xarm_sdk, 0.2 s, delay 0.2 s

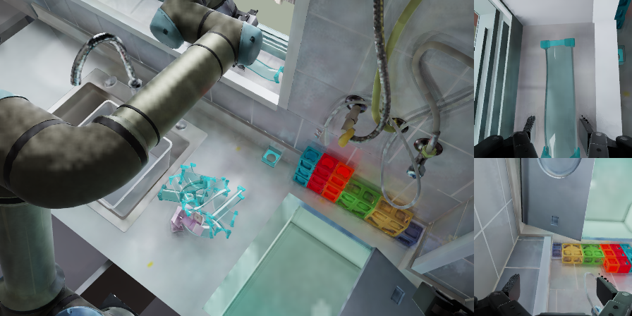R 377 -285 628, 48 -3 -87, 1 100 -3, 88. L 753 322 451, 27 -26 -93, -96 -4 -27, 53. Camera 166 -47 1156, 39 27 -88, 56 -83 0
right.set_servo_cartesian([376.7, -285.4, 628.4, -177.8, 29.0, -179.2])
right.set_gripper_position(850)
left.set_servo_cartesian([753.2, 321.5, 450.9, -163.9, -15.2, -92.2])
left.set_gripper_position(511)

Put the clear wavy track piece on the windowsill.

left.set_servo_cartesian([746.1, 324.2, 476.5, -164.0, -14.7, -93.0])
left.set_gripper_position(513)
